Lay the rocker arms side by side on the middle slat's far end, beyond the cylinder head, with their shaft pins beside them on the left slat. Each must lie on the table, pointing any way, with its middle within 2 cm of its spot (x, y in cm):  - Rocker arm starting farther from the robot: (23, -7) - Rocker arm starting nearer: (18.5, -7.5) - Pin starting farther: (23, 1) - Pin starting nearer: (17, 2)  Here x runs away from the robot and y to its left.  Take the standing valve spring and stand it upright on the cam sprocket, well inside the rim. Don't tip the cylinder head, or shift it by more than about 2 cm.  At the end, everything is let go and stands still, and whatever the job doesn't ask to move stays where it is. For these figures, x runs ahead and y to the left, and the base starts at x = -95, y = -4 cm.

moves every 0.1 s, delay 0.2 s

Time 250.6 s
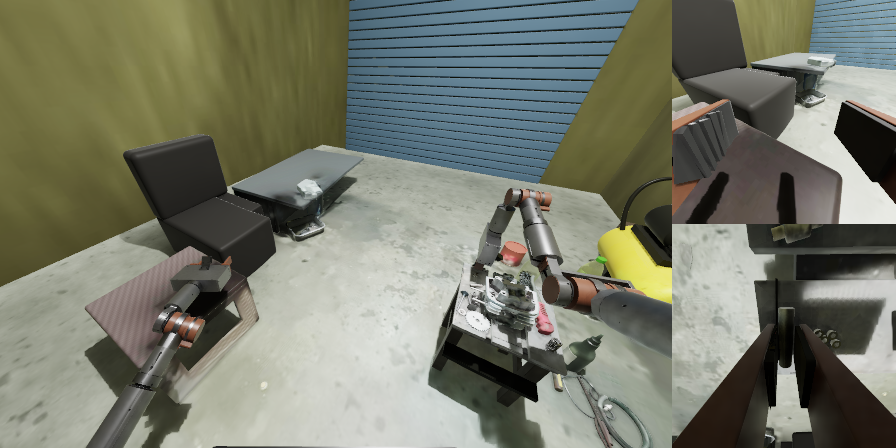C535 R634655400501600499449500414010e623599326 L392646399499521598600500501072e391653253 E500536

hold
R501505500
R502510500
R501508499
R501504499
R500502500500500500514
R500500500500500500506
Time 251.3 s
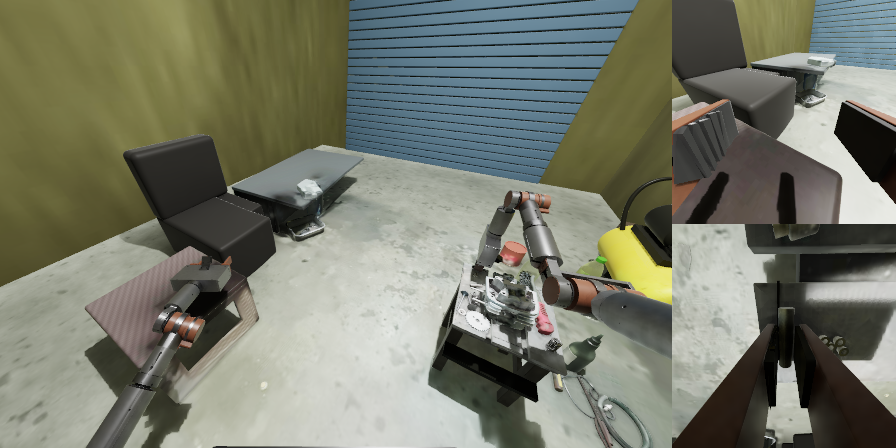C535 R634658400501600499448500414010e623600326 L392646399499521598600500501072e391653253 E500536

hold
hold
hold
hold
R499490499
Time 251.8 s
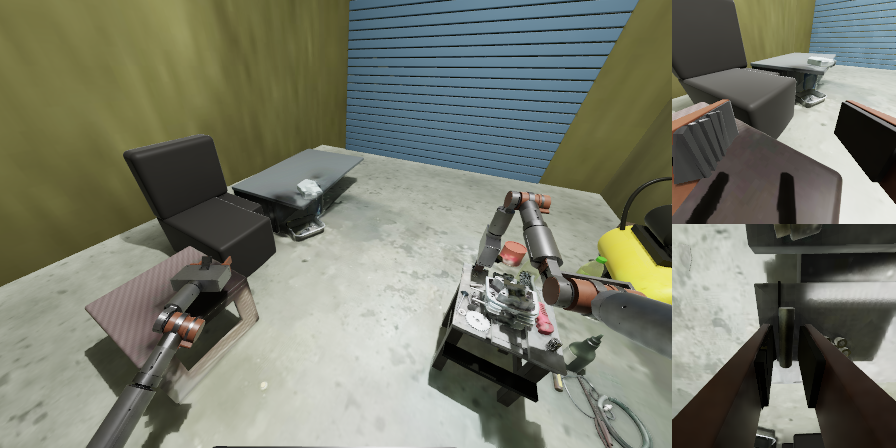C535 R634658400501600499448500414017e623600326 L392646399499521598600500501072e391653253 E500536

R499479498
R486478483498486495500
R473481468496472490500
R468490462496467487500
R467497460497466486500
R476507471499481492500
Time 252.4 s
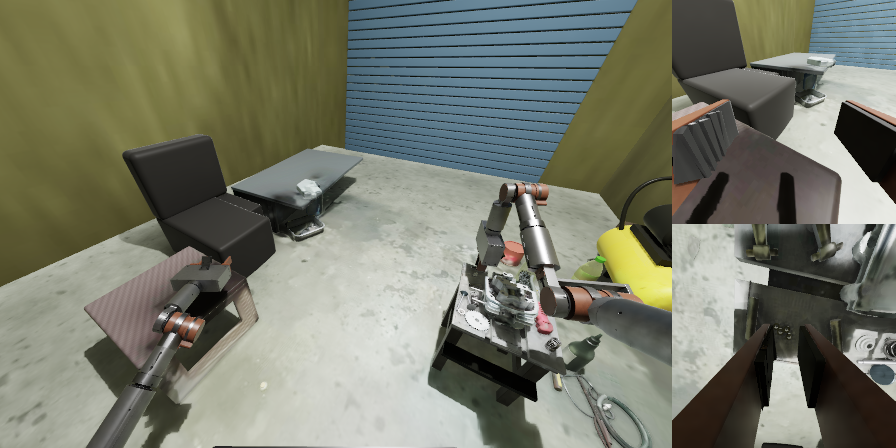C535 R627648391511599497473500404017e622605323 L392646399499521598600500501072e391653253 E500536

R487514485500497498500
R494508493
R499502498
hold
hold
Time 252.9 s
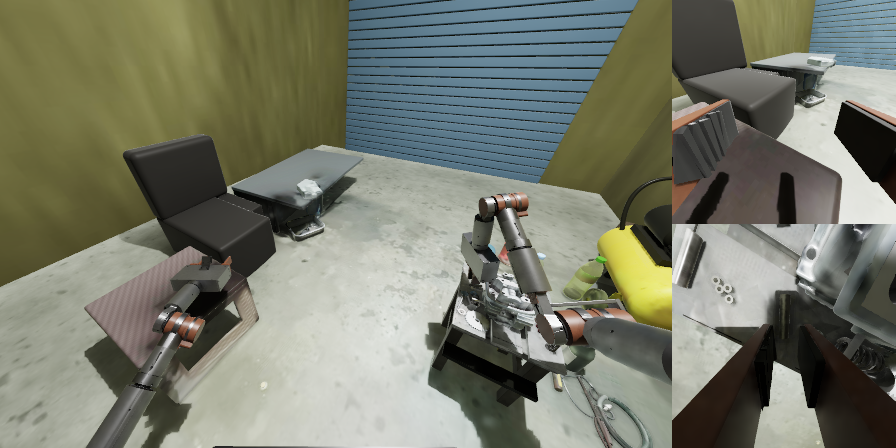C535 R618651380521598498497499400016e621616316 L392646399499521598600500501072e391653253 E500536

R499507500
R499514501500502500500
R500517500
R500517500
R500511500
R500505499
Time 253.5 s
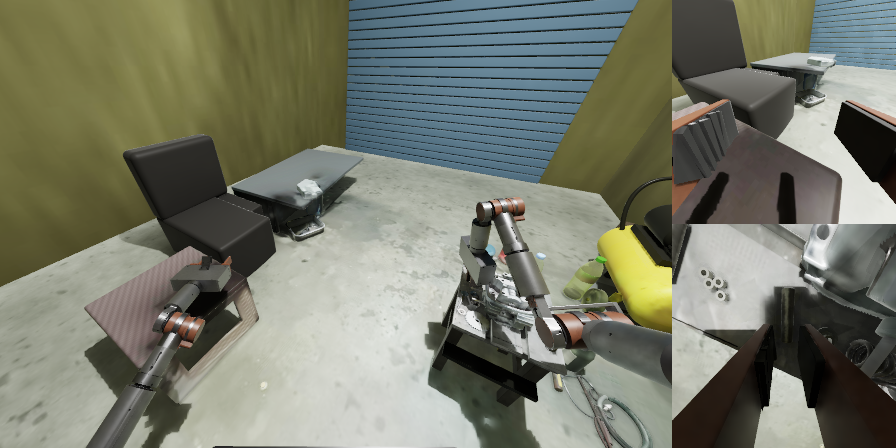C535 R618656380521598498495500400016e620618315 L392646399499521598600500501072e391653253 E500536

R500502499500500500484
R500501500500500500484
R500501500500500500492
R500500500500500500491
R500500500500500500491
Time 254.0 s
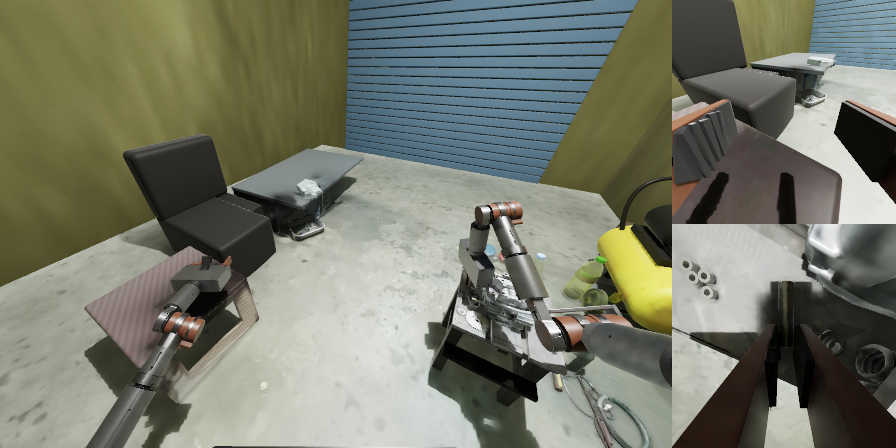C535 R618658380521598498495499400010e620619314 L392646399499521598600500501072e391653253 E500536

hold
R501493500
R501487501
R504487513
R507488524
R504499517
R501509508
R501508503
